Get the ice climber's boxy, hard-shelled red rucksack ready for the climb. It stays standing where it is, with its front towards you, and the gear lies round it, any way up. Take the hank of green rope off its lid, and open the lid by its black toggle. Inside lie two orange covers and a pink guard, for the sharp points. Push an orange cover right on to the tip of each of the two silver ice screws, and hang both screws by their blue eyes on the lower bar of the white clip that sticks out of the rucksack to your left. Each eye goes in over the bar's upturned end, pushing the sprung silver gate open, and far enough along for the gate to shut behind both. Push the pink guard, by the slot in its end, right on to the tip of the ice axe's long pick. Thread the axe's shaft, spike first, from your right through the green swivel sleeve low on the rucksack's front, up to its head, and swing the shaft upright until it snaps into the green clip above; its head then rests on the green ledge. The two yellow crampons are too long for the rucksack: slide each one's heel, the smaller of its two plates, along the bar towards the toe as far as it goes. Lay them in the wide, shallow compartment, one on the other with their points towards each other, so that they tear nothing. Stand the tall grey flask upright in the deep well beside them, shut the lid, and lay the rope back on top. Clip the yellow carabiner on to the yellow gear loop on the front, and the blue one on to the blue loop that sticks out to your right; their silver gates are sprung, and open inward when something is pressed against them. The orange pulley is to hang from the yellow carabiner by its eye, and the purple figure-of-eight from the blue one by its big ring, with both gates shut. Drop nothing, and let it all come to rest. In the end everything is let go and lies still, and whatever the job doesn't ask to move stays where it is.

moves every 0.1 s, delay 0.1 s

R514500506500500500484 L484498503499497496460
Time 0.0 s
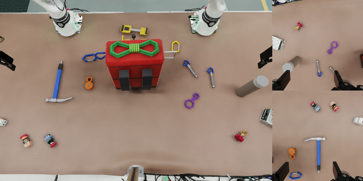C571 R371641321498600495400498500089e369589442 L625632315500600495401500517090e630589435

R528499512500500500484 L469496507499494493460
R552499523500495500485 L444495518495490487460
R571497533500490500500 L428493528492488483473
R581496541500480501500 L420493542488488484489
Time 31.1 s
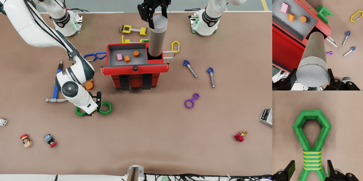C571 R432747308500600501505501400069e382622399 L525624363524594474574500567067e605592441

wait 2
L500504500500500501490
L500507499499500502490
L501508500
L503508502
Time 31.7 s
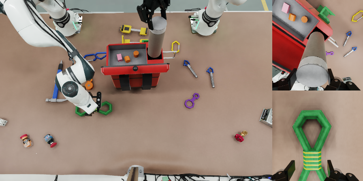C571 R432747308500600501505501400069e382622399 L523626361522594473574501567067e605592441

L505506505
L506505507
L506504507
L506505507
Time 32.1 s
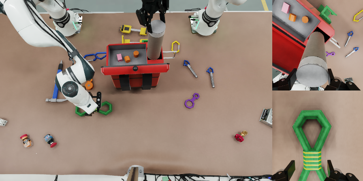C571 R432747308500600501505501400069e382622399 L523629361522594473575501566067e605592441

L506506507
L506506507
L505506506
L505506506
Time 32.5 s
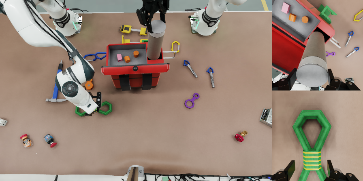C571 R432747308500600501505501400069e382622399 L523629361522594472575502566067e606591442

L505506506
L505506506
L505506506
L504506506
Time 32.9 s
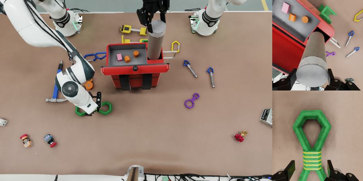C571 R432747308500600501505501400069e382622399 L524629361521594472575503566067e607591443

L504505505
L503505505
L502505504
L502505504
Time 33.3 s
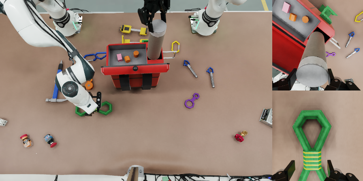C571 R432747308500600501505501400069e382622399 L524629362521594471574504567067e608590444

L502505503
L502505503
L502505503
L502505503
L502505503
L502505503
L502505503
L502505503
L502500503
L502495503
L502490503
L502485503
L502485503
L498483498
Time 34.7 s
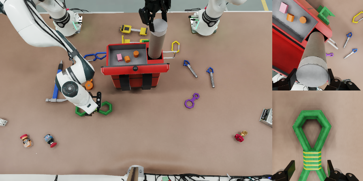C571 R432747308500600501505501400069e382622399 L526629363522594474573502568067e608590444

L496482497
L496482497
L496482497
L496482497
L496482497
L497483498
